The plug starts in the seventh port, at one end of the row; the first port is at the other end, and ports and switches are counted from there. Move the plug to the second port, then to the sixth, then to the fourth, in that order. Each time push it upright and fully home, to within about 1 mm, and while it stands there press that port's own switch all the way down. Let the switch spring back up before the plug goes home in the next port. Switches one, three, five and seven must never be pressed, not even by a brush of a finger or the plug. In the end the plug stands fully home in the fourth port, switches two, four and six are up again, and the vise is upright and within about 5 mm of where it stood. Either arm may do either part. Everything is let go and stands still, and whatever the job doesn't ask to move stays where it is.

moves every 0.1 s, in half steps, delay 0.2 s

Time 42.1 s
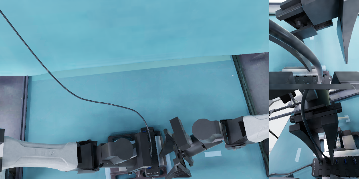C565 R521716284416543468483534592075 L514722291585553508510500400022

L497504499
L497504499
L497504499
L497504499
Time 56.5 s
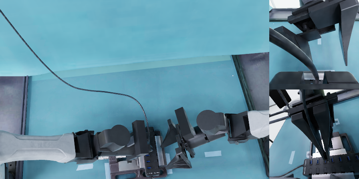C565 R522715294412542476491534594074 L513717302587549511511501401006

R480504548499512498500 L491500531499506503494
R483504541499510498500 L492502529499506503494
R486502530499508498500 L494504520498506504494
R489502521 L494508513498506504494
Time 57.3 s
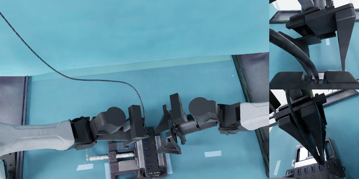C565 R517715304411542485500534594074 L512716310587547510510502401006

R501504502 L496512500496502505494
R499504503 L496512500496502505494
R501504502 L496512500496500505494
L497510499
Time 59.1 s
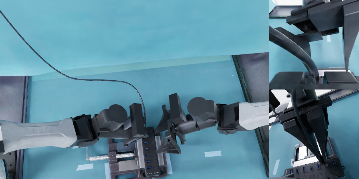C565 R517717305411544485501535594074 L511719312586551508510500400006

R495508492 L500506500500500500494
R495504492 L500504500
R494500490500498500500 L498504501
R494496490 L500504500
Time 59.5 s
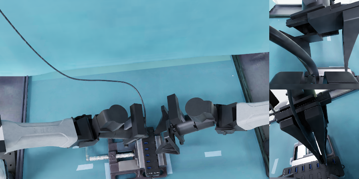C565 R517719305412545484501535594074 L511720312585551508510500400006

R495496492 L500504500
R496498493
R499500494
R497500495
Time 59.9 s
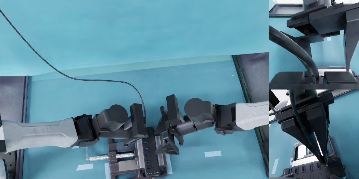C565 R516718304412545484501535594074 L511720312585552508510500400006

hold
hold
L497504499
L497506499
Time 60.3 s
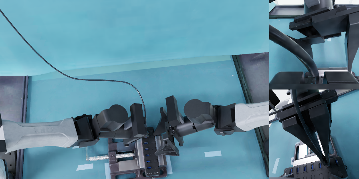C565 R516719303412545483500535594074 L511720312586551509510500400006

L496506498
L496506500
L497504499
hold
hold
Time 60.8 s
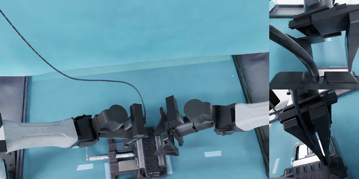C565 R516718303412545483500535594074 L511720312586551508510500400006

hold
R497498499 L492520498498500508494
R494498499 L486538497496500512494
R493498500 L480548494493500516494
R493498500 L474552493493500519494
R496498500 L469560491493498523494
R497500499 L462570488493498526494
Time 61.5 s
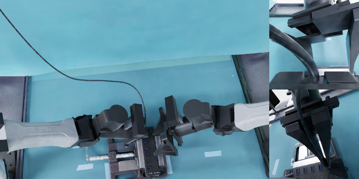C565 R515718303412545484500535594074 L511721312585551508509500400006

L457580487491498531494
L450588484491498534494
R500502500 L442598482488498538494
R498504501 L433608480487498543494
R498506501 L425618478486496549494
R498506501499498498500 L416628475483496553494
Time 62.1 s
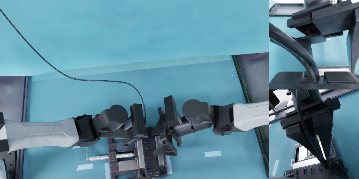C565 R515718303412545484500535594074 L511722312585552508509499400006

R497504499 L406630471483496556494
R497504499 L400638468482498561494
R500510500501498497500 L400638468482498561494
R502516499500498496500 L400638468482498561494
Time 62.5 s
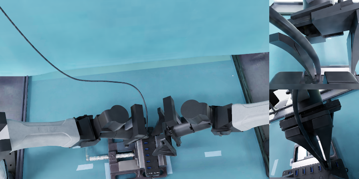C565 R514720303413546484501535594074 L511723312585552507509499400006

R504518500499498494500 L430594478487498543494
R509520499499498494500 L459554488493498526494
R511518498499498494500 L480524494497498514494
R511520498499498494500 L500496500501498502494
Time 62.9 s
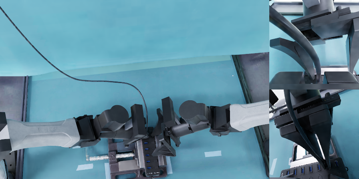C565 R514721303414548483501535594074 L511723312585552507509499400006

R511520498499498494500
R511520498499498494500
R511520498499498494500
R511520498499498494500
R512520497499498494500
R512520497499498494500
R512518497499498494500
R514518496500498493500
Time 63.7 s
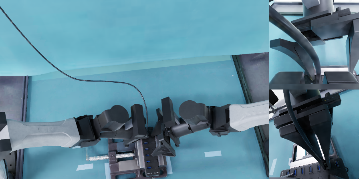C565 R514721303413547483501535594074 L511723312585552507509499400006

R513518494499498491500 L498498504
R513518494497498492500
R512518497497500492500
R512518497497500492500
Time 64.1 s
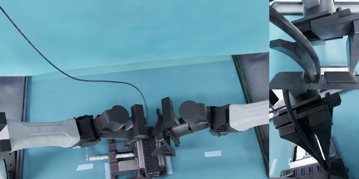C565 R514721303413547483501535594074 L511723312585553508510500400006

R512516497499500491500
R512516497499500491500
R511516498499500491500
R512516500497500492500
R511516498497500492500
R511516498497500492500
R511516495499500494500
R511516498499500494500
R511516498499500494500
R511516498499500494500
R511516498499500494500
R507500500499500498500 L508478502502500492494
R506484501499500503500 L519456507507500484494
R513476501500502504500 L527436509510500478494
R520468502500502507500 L534414512511502472494
R527464502501502509500 L536406513511500469494
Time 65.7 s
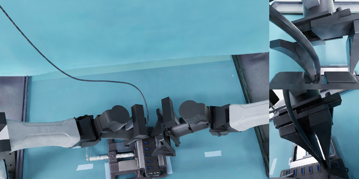C565 R514721303413547483500535594074 L511723312584553508510500400006

R527458505500504512500 L539396513512502466494
R525458506500504512500 L539392513513500464494
R518456510501506513500 L541390512513500464494
R501454513502506515500 L536402513512500466494
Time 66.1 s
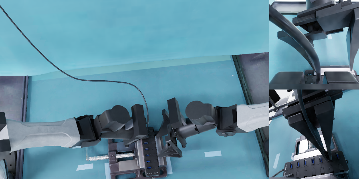C565 R521721302414548481499535594074 L511723312584553508510500400006

R479438515503506524500 L531414511511500472494
R455410519506506536500 L525426510510500478494
R446402520508506542500 L521440508507500481494
R446402520508506542500 L516448507507500484494
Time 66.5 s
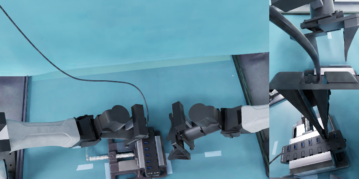C565 R528728301420557481504537593074 L511722312584553508510500400006

R446402520508506542500 L513454506506500487494
R448406518508506540500 L513454506506500487494
R451420516508504535500 L513454506505500485494
R456440513506504529500 L513454506505500485494
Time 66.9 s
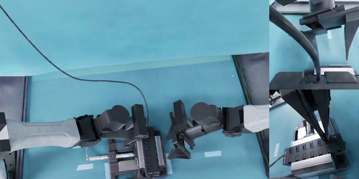C565 R526723302417553482503537593074 L511722312584553508510500400006

R464454511505502523500 L515454505506500487494
R476468508503502517500 L515454505506500487494
R484478505502500511500 L513454506505500485494
R491488501 L513454506505500485494
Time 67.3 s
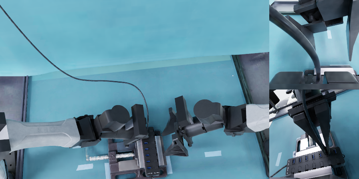C565 R522717303412545484501535594074 L511722312584553508510500400006

R496496500 L513456506506500487494
L513458506506500487494
R501504497 L513466506504500488494
R503506498 L512502504
